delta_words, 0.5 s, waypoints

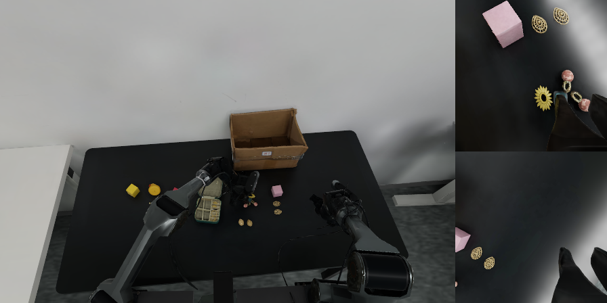R 348 911 337, 20 97 16, 65 -1 -76, 26. L 87 1011 449, 50 85 -17, -35 1 -94, 27. Camera 1050, 1 83 55, 100 -1 0

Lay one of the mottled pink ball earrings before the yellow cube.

R right 0 close 1 L right 8 down 2 near 3 tipaway 0 open 1
